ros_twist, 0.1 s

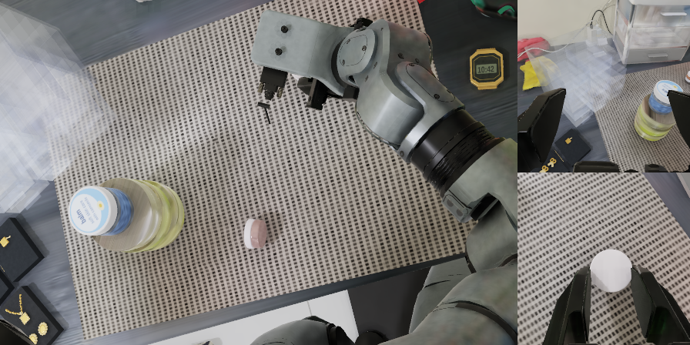R 304 -75 32, 32 55 -77, 85 -52 -2, 29. L 152 283 225, 90 -34 -27, -35 -94 3, 82. Camera 90 -226 771, 16 30 -94, -24 -91 -33

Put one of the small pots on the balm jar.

right_twist: {linear: {x: 0.001, y: 0.001, z: 0.052}, angular: {x: -0.01, y: 0.01, z: 0.13}}
right_gripper: {position: 0.022}
left_twist: {linear: {x: 0.000, y: 0.000, z: 0.000}, angular: {x: 0.00, y: 0.00, z: 0.00}}
left_gripper: {position: 0.082}
